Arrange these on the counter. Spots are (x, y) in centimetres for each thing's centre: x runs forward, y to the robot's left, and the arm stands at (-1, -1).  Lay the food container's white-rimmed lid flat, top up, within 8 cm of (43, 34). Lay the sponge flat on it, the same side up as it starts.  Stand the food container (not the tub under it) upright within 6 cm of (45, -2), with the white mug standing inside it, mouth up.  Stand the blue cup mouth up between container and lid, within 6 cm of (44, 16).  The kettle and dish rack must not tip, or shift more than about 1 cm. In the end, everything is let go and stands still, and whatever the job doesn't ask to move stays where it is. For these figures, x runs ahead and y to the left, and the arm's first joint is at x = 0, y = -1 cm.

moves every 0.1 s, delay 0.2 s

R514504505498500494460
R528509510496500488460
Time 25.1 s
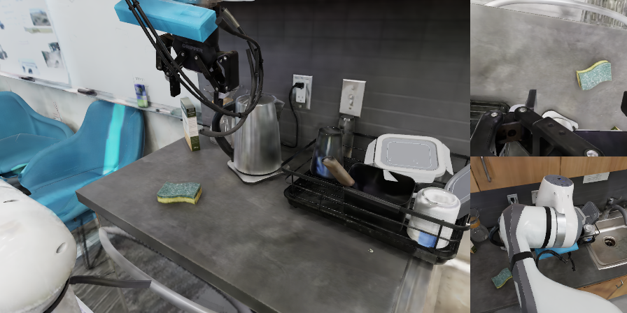C527 R477548387488598516414481547088e403490289

R536511512494500485460
R541515515492501483470
R545517515491502482487
R544515514492502483494
R545514513492502482500
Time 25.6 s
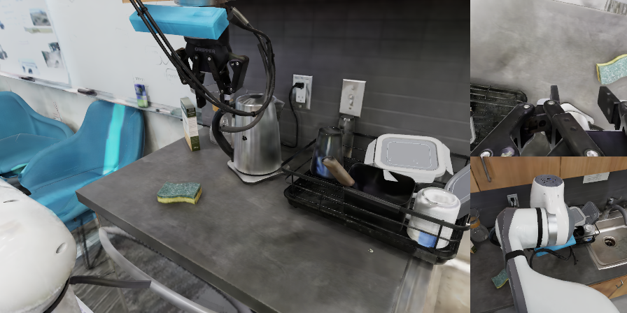C527 R485550390499599513412493546048e404488292

R547513513492502481500
R544511512493503482500
R545512513493502482500
R547513514493502481500
R544512513493502482500
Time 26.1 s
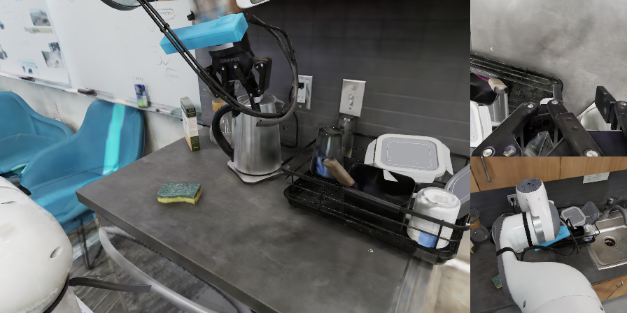C527 R502555396523597503413519546042e408484303

R545512514493502482500
R546512515493502482500
R544510515494502483500
R546510516494502482500
R548509518493502481500
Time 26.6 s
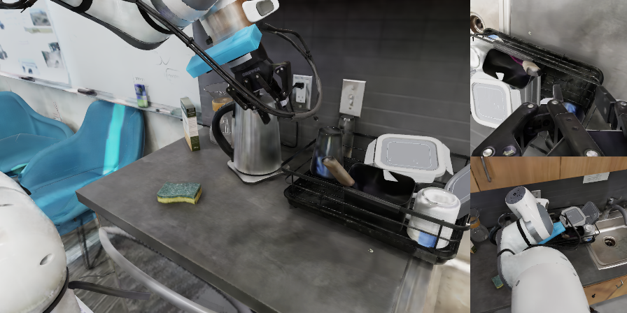C527 R517561401544590494421542544042e412481313

R546507518494502483500
R547508520494501483500
R549508521494501482500
R547508520495501483500
R547510522495501483500
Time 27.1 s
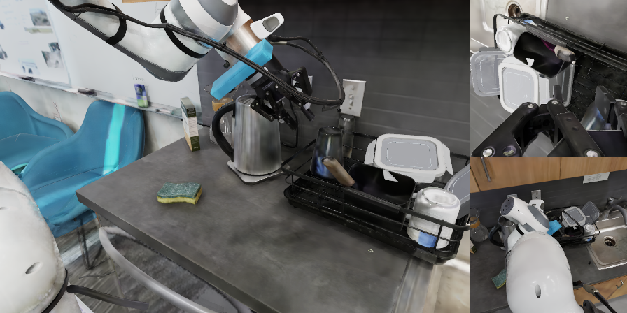C527 R532565405562577486433562540042e420480325

R547509522496500483500
R545508520496501483500
R534505515497501488500
R529502513497501490500
R526499512497501490500
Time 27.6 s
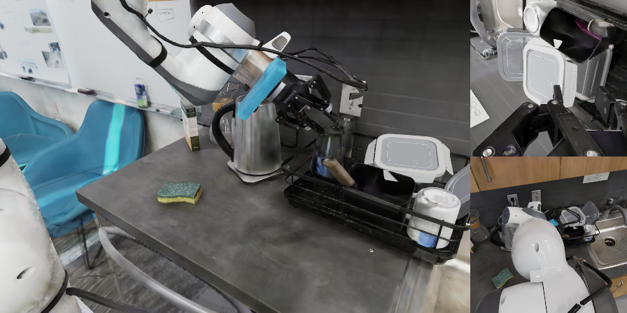C527 R546570411577561481447577535042e431481335

R525497510498501490500
R522498509498501491500
R520499508499501492500
R518499508499501492500
R516498508499501493500
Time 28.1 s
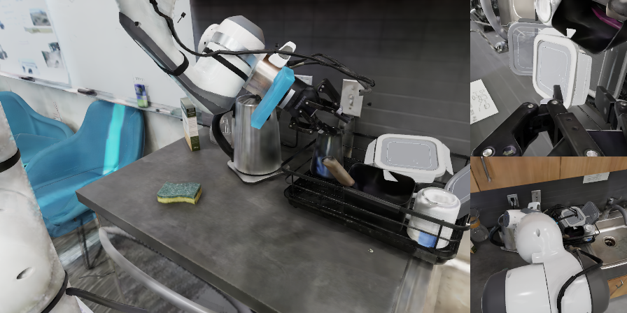C527 R553571413581554478454583532042e438483341

R515498508499501493500
R514498508499501493500
R512497507499500494500
R509497506500500495500
R507496505500500496500
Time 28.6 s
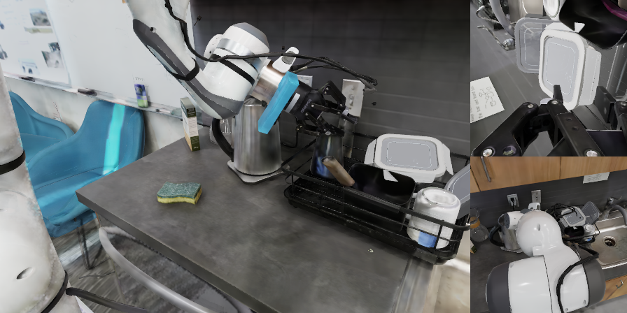C527 R557573414584548477459586531042e441485344

R506495504500501497500
R505494504500501497500
R505495504501500497500
R504497504
R502499502
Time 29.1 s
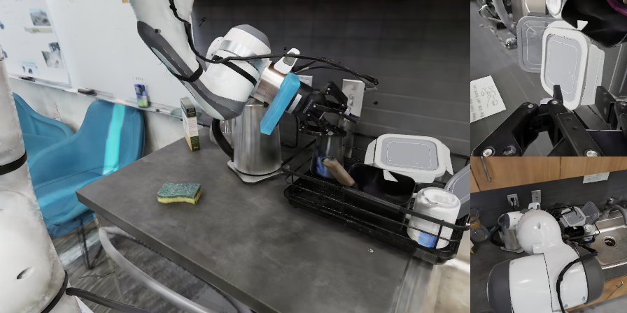C527 R559572415585547476461587530042e442485345

hold
hold
hold
hold
R505513500498501495500
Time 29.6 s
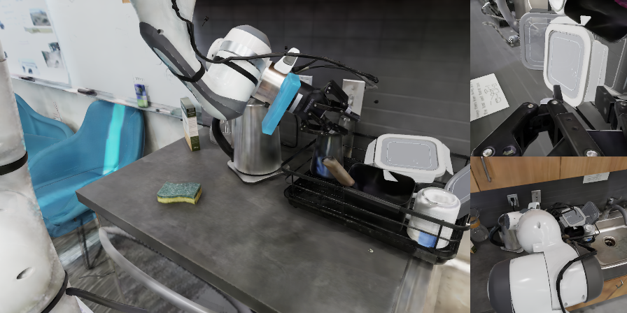C527 R560572416586545477463587531042e443485345

R510527500497501490500
R510533500497501490500
R512543501497500489500
R514541500497500489500
R515535499497501489500
R519523497498501493500
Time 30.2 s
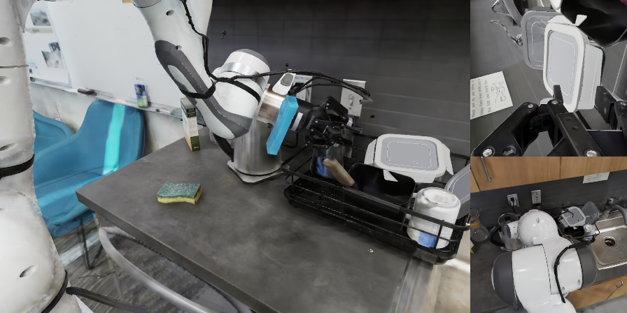C527 R563581416591533475474592528042e449489351

R521512495499501497500
R522502494
R520497492
R516498493
R513502494
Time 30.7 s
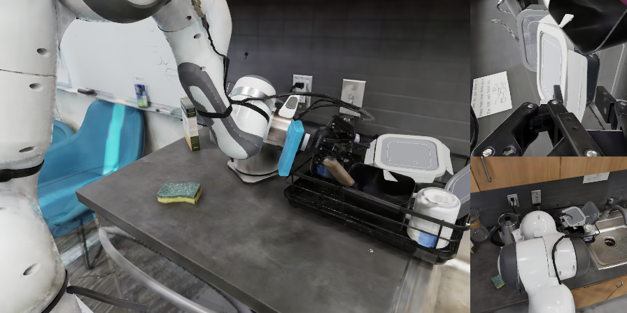C527 R569588415593524474483595527042e455495357

R512504494
R512505494
R512505494
R511505495
R508505496
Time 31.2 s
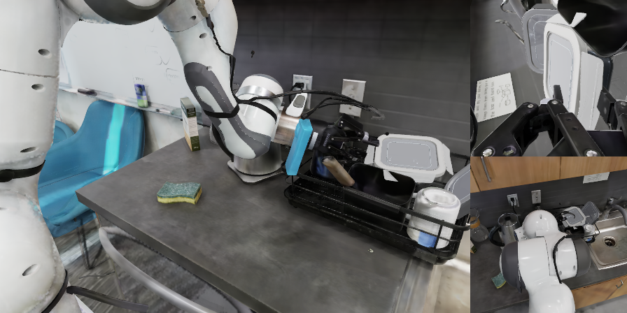C527 R573587414594523473484595527042e457495357

R506505497
R504505497
R503504497
R503504497
R503504497
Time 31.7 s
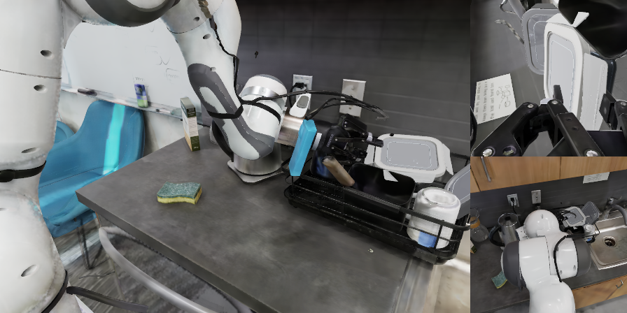C527 R575587413594523473484595527042e457496357

R503503497
R502501497
hold
hold
hold
